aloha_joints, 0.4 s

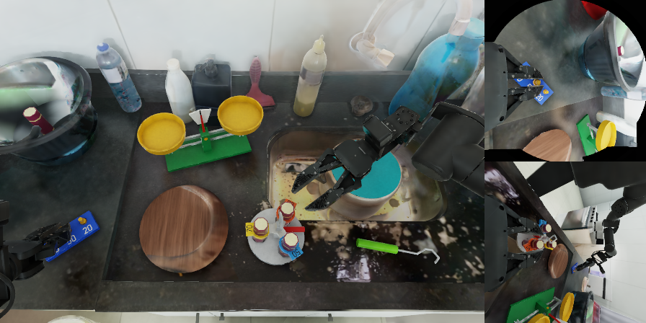R joints -62 -39 70 -86 -40 0 76, 389 32 105, -46 77 -44, 85 52 3, 41. L joints 51 54 59 -116 58 56 -17, 345 570 34, 65 -3 -76, -5 -100 0, 19. Camera 140 162 691, 50 -1 -87, -1 -100 0
[0.890, 0.942, 1.030, -2.024, 1.009, 0.970, -0.304, 0.17, -1.080, -0.680, 1.217, -1.501, -0.704, 0.004, 1.331, 0.38]

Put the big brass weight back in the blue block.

[0.887, 0.950, 1.028, -2.019, 1.014, 0.979, -0.301, 0.07, -1.080, -0.680, 1.217, -1.501, -0.704, 0.004, 1.331, 0.38]
